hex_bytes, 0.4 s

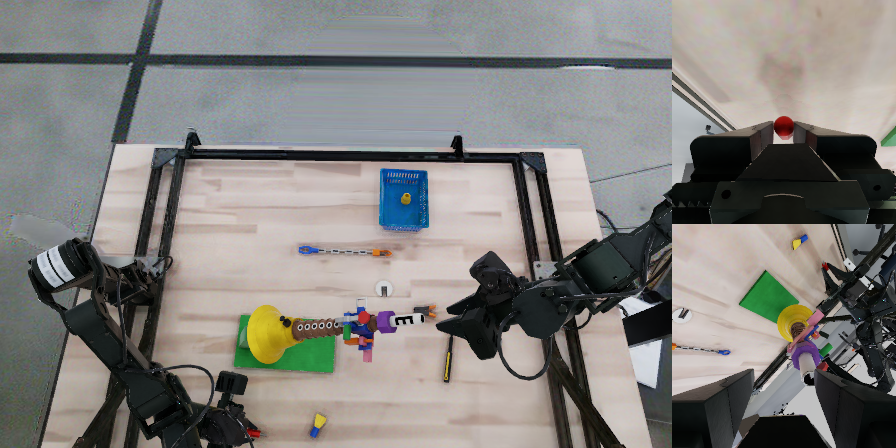R 182 760 180, -76 65 -1, -50 -60 -63, 50. L -167 1008 16, 63 76 -14, 20 1 98, 16. Camera 1045, 0 91 42, 100 0 0

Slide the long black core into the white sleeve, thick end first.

9196407688919A2956B6B800800800800800800FFF
